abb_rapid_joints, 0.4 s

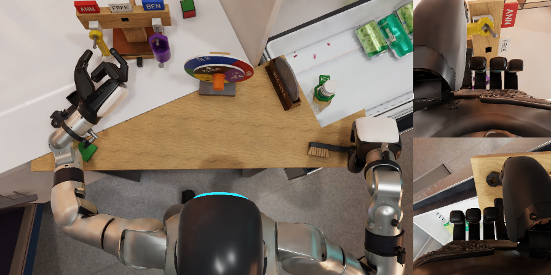R joints 29 -58 -50 -35 -30 3 62, 203 -332 52, 5 26 -97, 99 -17 0, 33, tips -64 76 186, -70 127 192, -56 85 122, -74 95 116, -93 101 109. L joints -21 65 -25 34 105 35 62, 419 272 124, 100 6 -4, -6 100 -1, 42, tips -25 -64 198, -26 -127 203, -29 -83 134, -49 -87 131, -70 -93 128. Camera 81 27 878, 18 0 -98, -1 -100 0
T_ROB_R: MoveAbsJ [29.0,-58.2,-49.8,-35.0,-29.8,2.8,62.0], vmax, fine, tool0;
T_ROB_R: g_MoveTo 33.0;
T_ROB_R: Set_thumb [-64.4,76.1,186.1];
T_ROB_R: Set_index [-69.7,126.9,191.6];
T_ROB_R: Set_middle [-55.8,85.2,121.9];
T_ROB_R: Set_ring [-74.2,94.6,116.5];
T_ROB_R: Set_little [-92.6,101.3,108.6];
T_ROB_L: MoveAbsJ [-21.3,65.1,-24.7,33.7,105.3,34.8,61.9], vmax, fine, tool0;
T_ROB_L: g_MoveTo 42.1;
T_ROB_L: Set_thumb [-24.9,-64.1,197.8];
T_ROB_L: Set_index [-26.3,-127.0,203.5];
T_ROB_L: Set_middle [-29.1,-83.2,134.3];
T_ROB_L: Set_ring [-49.1,-87.5,130.7];
T_ROB_L: Set_little [-70.0,-93.0,128.3];

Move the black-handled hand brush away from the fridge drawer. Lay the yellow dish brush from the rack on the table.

T_ROB_R: MoveAbsJ [28.7,-55.3,-41.4,-38.5,-35.9,7.7,58.5], vmax, fine, tool0;
T_ROB_R: g_MoveTo 38.6;
T_ROB_R: Set_thumb [-64.4,76.3,186.1];
T_ROB_R: Set_index [-69.6,126.2,191.3];
T_ROB_L: MoveAbsJ [-37.1,56.2,-27.1,55.9,108.4,32.5,72.6], vmax, fine, tool0;
T_ROB_L: g_MoveTo 39.2;
T_ROB_L: Set_index [-26.3,-127.2,203.5];
